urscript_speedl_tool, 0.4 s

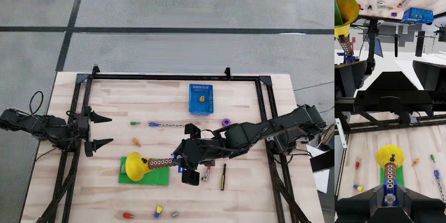R 26 784 189, -69 73 2, 8 5 99, 20. L -220 849 311, 97 20 16, -18 7 98, 79. Camera 1045, 0 91 42, 100 0 0

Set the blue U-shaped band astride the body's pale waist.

speedl(in_tool([-0.008, 0.001, -0.001, -0.02, 0.01, -0.01]), a=5) # right
rq_move(255) # right
speedl(in_tool([0.000, 0.000, 0.000, 0.00, 0.00, 0.00]), a=5) # left
rq_move(0) # left
